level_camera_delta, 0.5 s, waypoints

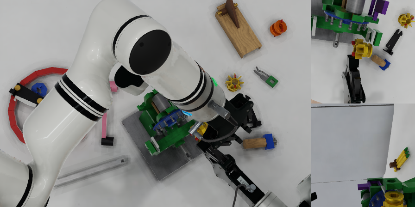R 85 831 153, -68 6 73, 3 100 -5, 1. L 133 728 155, 48 87 -13, 64 -25 73, 14. Camera 935, 0 96 27, 100 0 0

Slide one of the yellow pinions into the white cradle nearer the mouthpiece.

R496500509500500500499 L500500500500500500499
